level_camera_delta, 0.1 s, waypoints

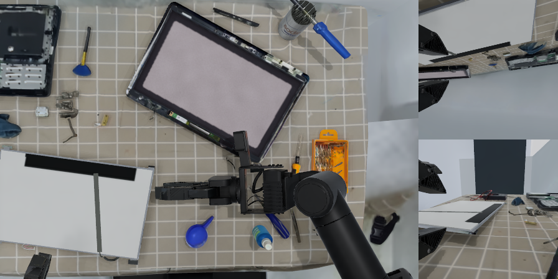R -54 807 -107, -96 26 -4, 26 97 3, 51. L -302 760 -241, 23 22 95, 15 -97 19, 39. Camera 870, 6 100 1, 100 -6 0

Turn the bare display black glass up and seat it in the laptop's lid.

R492507496500499501499 L503520488500495489499
